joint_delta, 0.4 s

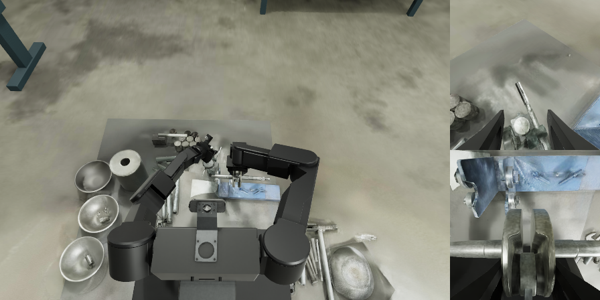R joints -71 22 95 -86 -103 -67 67, 436 -101 296, -17 0 -98, -5 -100 1, 42. L joints 43 -9 -47 46 32 -18 -22, 614 23 227, 59 -56 -58, -68 -73 1, 45. Camera -165 -41 1421, 55 0 -84, 1 -100 1

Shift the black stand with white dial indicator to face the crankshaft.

R500500500500500500500458 L507500497492499495503501
